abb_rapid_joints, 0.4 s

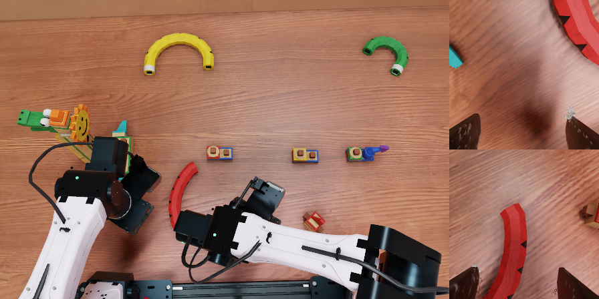R joints 71 97 64 -68 29 104, 159 -40 104, 40 -32 -86, -53 -85 7, 55. L joints -5 67 43 -63 2 29, 176 230 101, 5 -3 -100, -56 -83 0, 59. Camera 19 24 908, 34 1 -94, -2 -100 -1
T_ROB_R: MoveAbsJ [71.0,97.5,64.4,-67.9,28.8,104.3], vmax, fine, tool0;
T_ROB_R: g_MoveTo 54.7;
T_ROB_L: MoveAbsJ [-4.7,67.5,43.2,-63.2,1.7,29.3], vmax, fine, tool0;
T_ROB_L: g_MoveTo 58.9;

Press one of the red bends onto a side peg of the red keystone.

T_ROB_R: MoveAbsJ [73.0,99.8,58.4,-61.7,28.2,109.7], vmax, fine, tool0;
T_ROB_R: g_MoveTo 54.0;
T_ROB_L: MoveAbsJ [-4.7,67.5,43.2,-63.3,1.8,29.3], vmax, fine, tool0;
T_ROB_L: g_MoveTo 59.4;
